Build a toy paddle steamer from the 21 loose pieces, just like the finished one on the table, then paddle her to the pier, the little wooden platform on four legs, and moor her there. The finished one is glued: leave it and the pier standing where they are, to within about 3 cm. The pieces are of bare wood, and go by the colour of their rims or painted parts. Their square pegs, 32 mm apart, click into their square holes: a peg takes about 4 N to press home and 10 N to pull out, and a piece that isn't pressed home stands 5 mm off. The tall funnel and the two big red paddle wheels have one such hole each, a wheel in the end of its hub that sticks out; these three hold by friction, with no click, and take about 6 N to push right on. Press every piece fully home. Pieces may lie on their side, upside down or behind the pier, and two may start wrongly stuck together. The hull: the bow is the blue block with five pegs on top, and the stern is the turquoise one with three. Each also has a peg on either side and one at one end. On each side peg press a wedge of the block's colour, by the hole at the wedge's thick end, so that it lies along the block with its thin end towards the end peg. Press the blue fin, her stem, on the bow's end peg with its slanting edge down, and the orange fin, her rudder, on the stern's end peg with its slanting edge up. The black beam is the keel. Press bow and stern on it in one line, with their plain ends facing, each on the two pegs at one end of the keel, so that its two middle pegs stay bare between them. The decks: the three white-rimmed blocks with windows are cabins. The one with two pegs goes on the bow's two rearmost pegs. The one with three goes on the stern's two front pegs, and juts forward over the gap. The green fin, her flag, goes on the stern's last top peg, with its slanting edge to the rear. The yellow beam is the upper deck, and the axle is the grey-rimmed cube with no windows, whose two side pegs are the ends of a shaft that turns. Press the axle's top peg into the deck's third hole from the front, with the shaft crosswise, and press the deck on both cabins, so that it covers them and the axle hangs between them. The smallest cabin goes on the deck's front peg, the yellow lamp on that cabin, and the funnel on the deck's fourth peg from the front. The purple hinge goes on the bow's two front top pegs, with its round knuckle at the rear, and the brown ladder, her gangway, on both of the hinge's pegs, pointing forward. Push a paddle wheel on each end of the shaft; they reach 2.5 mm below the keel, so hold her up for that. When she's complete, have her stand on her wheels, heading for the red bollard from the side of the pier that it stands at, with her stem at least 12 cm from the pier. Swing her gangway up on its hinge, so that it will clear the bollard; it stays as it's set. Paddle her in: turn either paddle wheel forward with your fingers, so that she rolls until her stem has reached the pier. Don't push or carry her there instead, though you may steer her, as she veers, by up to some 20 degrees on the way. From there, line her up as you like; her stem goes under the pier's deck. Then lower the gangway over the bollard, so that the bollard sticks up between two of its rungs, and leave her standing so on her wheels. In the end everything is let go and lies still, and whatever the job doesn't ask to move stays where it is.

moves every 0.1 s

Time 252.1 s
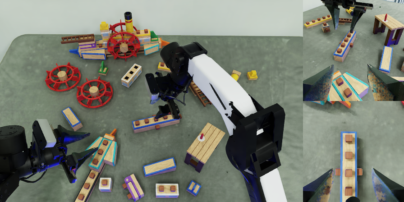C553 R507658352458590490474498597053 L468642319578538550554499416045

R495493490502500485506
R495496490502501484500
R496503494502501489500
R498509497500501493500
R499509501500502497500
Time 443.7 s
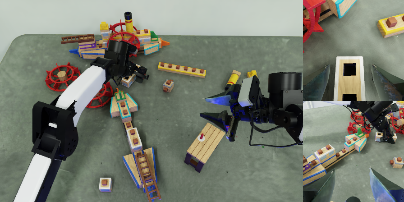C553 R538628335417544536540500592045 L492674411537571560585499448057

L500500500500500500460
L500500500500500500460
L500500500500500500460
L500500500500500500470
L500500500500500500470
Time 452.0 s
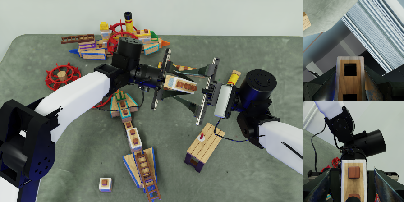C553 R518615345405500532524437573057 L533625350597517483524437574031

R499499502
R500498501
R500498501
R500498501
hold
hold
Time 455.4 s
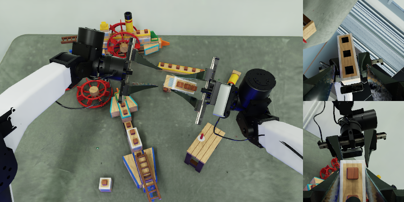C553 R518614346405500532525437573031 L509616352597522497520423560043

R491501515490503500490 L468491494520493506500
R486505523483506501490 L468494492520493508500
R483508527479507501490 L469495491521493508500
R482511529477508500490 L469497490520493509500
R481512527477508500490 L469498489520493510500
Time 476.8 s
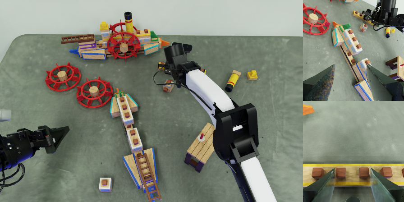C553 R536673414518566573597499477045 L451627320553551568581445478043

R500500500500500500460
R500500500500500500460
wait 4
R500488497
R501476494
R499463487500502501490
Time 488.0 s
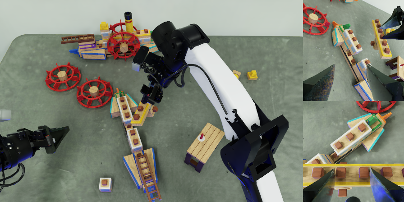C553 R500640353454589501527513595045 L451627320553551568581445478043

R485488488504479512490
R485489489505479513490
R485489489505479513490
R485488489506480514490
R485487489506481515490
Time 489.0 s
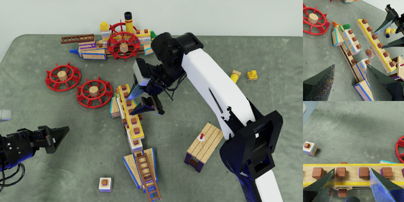C553 R489640343431568476471505596045 L451627320553551568581445478043

R493500502505496506490
R494494503504498505490
R495495502503499504490
R495497502503499503490
R496497502503499503490
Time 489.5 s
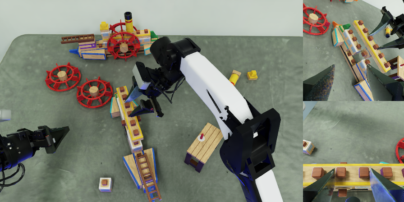C553 R488643344430567476469503595045 L451627320553551568581445478043

R496497501503499503490
R496499501502499503490
R496494501503499503490
R496491501503499503490
R496491500502499503490
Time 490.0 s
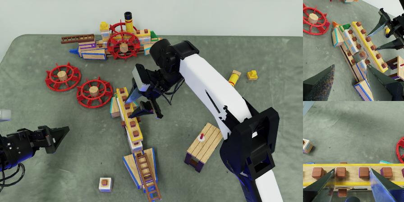C553 R488645344430567476469502595045 L451627320553551568581445478043

R497491500502499503490
R497491500502499503490
R496492500502499503490
R497493500502499502490
R498494500
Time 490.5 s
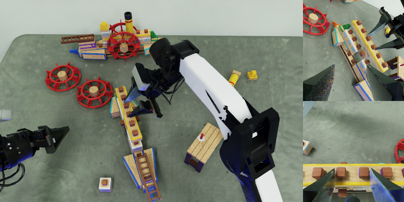C553 R487643344429566476469501595045 L451627320553551568581445478043

R499496500
R500498500
hold
hold
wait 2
R500502500
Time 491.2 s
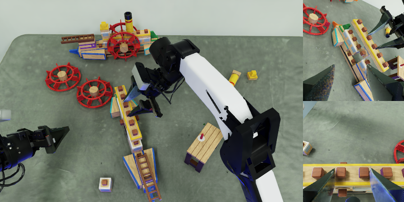C553 R487643344429566476468500595045 L451627320553551568581445478043

R500505500
R500506500
R500505500
R500505500
R500506500
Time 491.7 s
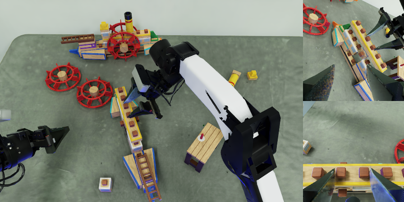C553 R487644344429566476468500595045 L451627320553551568581445478043

R500507500
R500507500
R500505500
R500502500
hold
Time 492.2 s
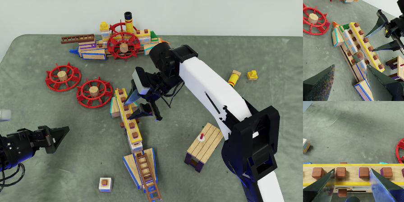C553 R487647344429566476468500595045 L451627320553551568581445478043

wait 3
R500505500500500499490
R501508500
R501508500
R501506500
R501505500
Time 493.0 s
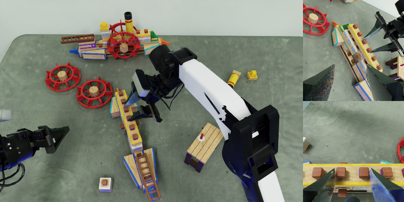C553 R487649344429566476468500595045 L451627320553551568581445478043

R501506500
R501506500
R501507500
R501507500
R501505500
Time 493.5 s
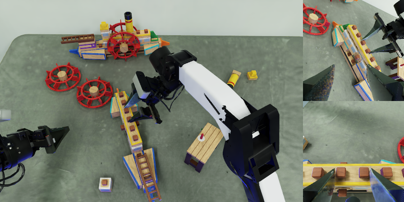C553 R487651344428566477468499595045 L451627320553551568581445478043

R501505500
R501504500
R501504500
R501504500
R500504500
R500503500
hold
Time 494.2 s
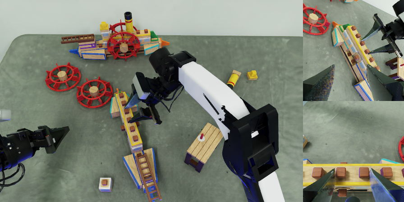C553 R487651344429566476468499595045 L451627320553551568581445478043

hold
hold
R500500500500500499515
R500500500500500499515
R501500500500501499513
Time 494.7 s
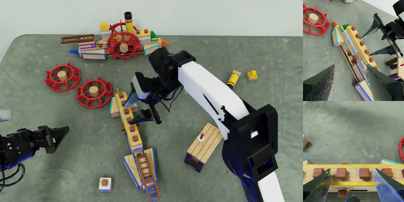C553 R487651344429566476468500595058 L451627320553551568581445478043

R501501501
hold
hold
hold
R506493503
R513487505
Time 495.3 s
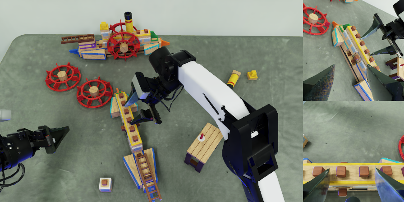C553 R488651344429567477469500595059 L451627320553551568581445478043

R515483502498504495500
R513483497496508490500
R505487490494512486460
R500490488494514485460
R498492488494516485474
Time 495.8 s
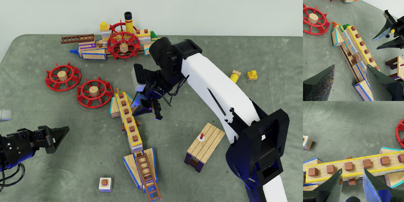C553 R491644342439577483484509598023 L451627320553551568581445478043

R499493490495517486493
R499493492497519487500
R499494492497519488500
R498495493498520489500
R499496493499521489500
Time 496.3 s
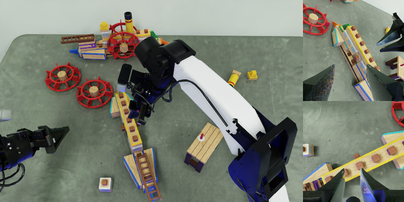C553 R490641337452588495515514598019 L451627320553551568581445478043

R500497494500521490500 L501495507496499500476
R500498495501521492500 L502490514492498500476
R500500497502522493500 L504487523488496501486
R499500498503523494500 L505487527485495502500
R499500498503523496500 L507491529483494504500
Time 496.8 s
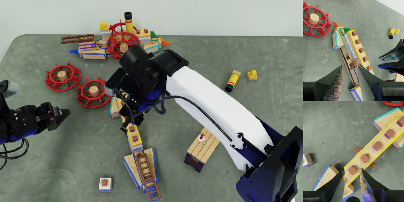C553 R490640334465593510547509588019 L454621330549562561583444490020

R500501498504523497500 L508494529483493505500
R501503498505523498500 L510499529483493505500
R501504498506523498500 L511502529483493506500
R501504499506523500500 L514508528483493507500
R502504499507523501500 L515511527484493509500
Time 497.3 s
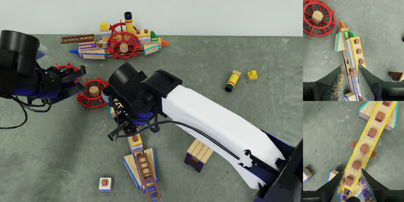C553 R491643330475593526574501568019 L461620345538579547587452509020

R503505499507523502500 L516515524485493510500
R503504498508523503500 L516518522486493510500
R503504498508522504500 L517522519486494511500
R504503499509521504500 L517525517487494512500
R504503500508517504500 L516527512489495512500
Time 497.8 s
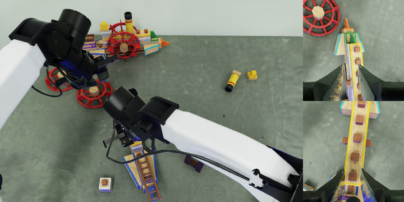C553 R492647327483590541591499541019 L472628356522592533592470523020

R503503501507514504500 L515528509490495512500
R502504503505509503500 L512526507491496511500
R501504504503504502500 L510525504492496511500
R500501504502502501500 L507523501494497510500
R500498504 L507522500495497509500
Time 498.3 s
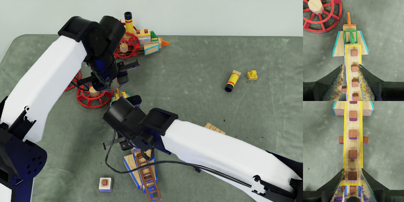C553 R493649326484588545594500533019 L479638360507597525595486529020

R501498504 L505519500496497508500
R501498504 L504518500496498508500
R501498504 L500513499497498506500
R501498503 L499513498497498505500
R501499502 L500512499498498505500
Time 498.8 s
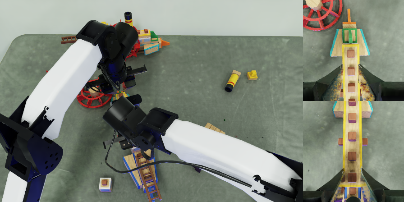C553 R493649327484587546595500532019 L482643360500598522595493531020

L500512499497499505500
L500511498497499505500
L498512498498499504500
L498511498498499504500
L498510499499499503500
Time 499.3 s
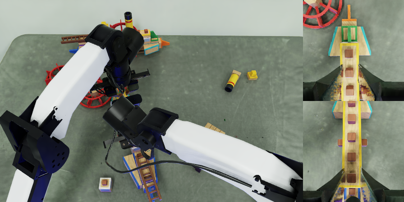C553 R493649327484587547595500532019 L483646360497598520595497531020

L497509499
L497508499
L498502500
L498501500
L497502500
L497502500
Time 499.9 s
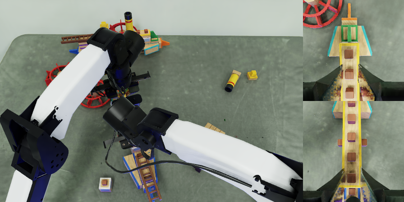C553 R493649327484587547595500532019 L483648360496598520595497531020

L497502500
L498502499
L498502499
L499501499
hold
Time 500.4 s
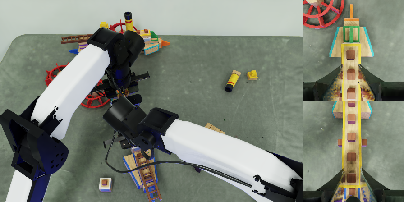C553 R493649327484587547595500532019 L482648360495598520595499531020

hold
hold
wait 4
R500502499 L500503501
R499503499 L501504501
R499505499 L501506501
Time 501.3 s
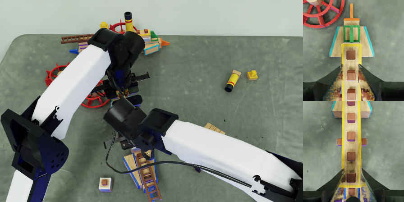C553 R493649327484587547595500532019 L482649360494598519595499531020

R499506499 L501507501
R499508499 L501508501
R498509500 L501506501
R500511498500500499500 L500505500
R501512496499500498500 L500506499500500499500
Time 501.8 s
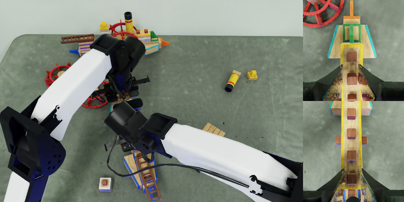C553 R493652327485586548595500531019 L482653359494598520595499531020

R501511496498499497500 L500508499498500500500
R502514495496499497500 L500510498
R503514494496499497500 L500510498
R504515493495499497500 L500512497497501500500
R505518492494499496500 L499514496496501501500
